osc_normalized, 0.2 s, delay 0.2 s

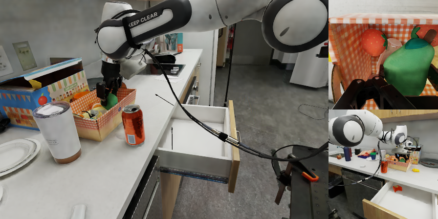R 855 70 273, 27 8 -96, -25 97 1, 65. Camera 307 501 571, 49 -74 -47, -84 -54 -4

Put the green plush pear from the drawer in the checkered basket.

[0.000, 0.000, 0.002, 0.000, 0.000, 0.000, -0.72]
